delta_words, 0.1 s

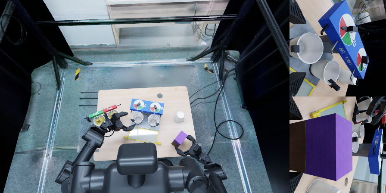R 241 1319 249, -66 47 59, 67 0 74, 105. L -105 1245 395, 69 57 45, 56 -1 -83, 99. Camera 1379, -1 91 42, 100 1 0

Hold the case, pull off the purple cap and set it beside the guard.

R left 3 down 3 away 4 tipaway 0 close 33 L open 1
